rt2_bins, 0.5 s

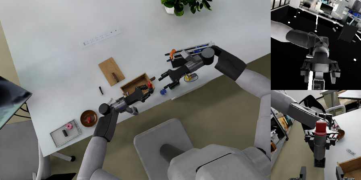R 431 -56 260, -10 98 -18, 93 3 -36, 48. L 431 24 265, 5 -95 30, 93 -7 -37, 26. Camera 283 172 1120, 20 -9 -98, -41 -91 0

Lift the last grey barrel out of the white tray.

0 128 135 126 127 128 127 73 128 128 128 128 128 128 213
